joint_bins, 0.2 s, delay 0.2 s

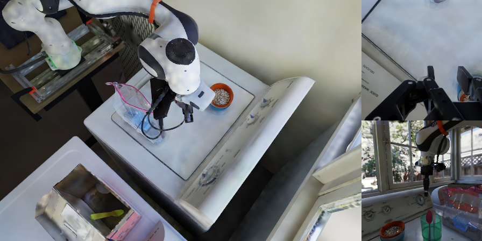R joints 13 42 -14 -61 15 104 -51, 755 81 200, 2 9 -100, -75 66 5, 34. Camera 1019 -249 984, -30 33 -89, 74 67 0

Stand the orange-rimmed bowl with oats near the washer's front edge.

129 132 130 130 131 130 136 103
